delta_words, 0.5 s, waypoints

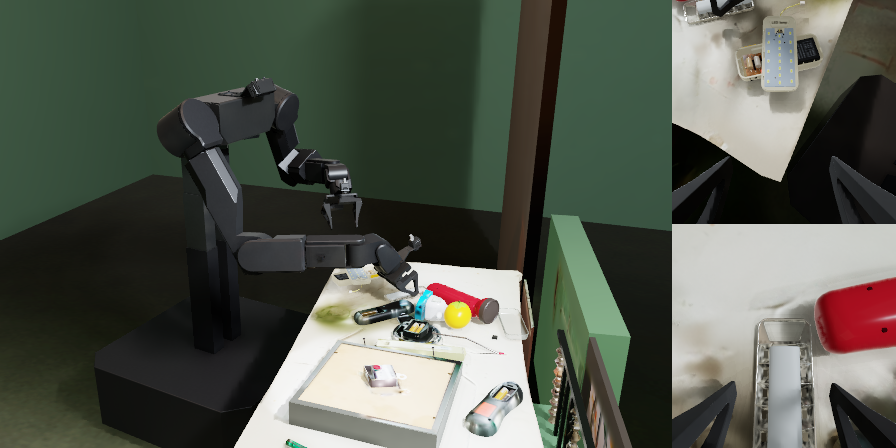R 196 776 1626, 54 79 28, 46 0 -89, 73. L 23 692 1885, 12 77 -63, -98 0 -19, 75. Base. Camera 803, 0 34 94, 100 0 0

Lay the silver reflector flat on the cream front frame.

R right 6 down 8 away 10 ccw 1 close 1 L down 1 tipaway 0 open 2 B500500500
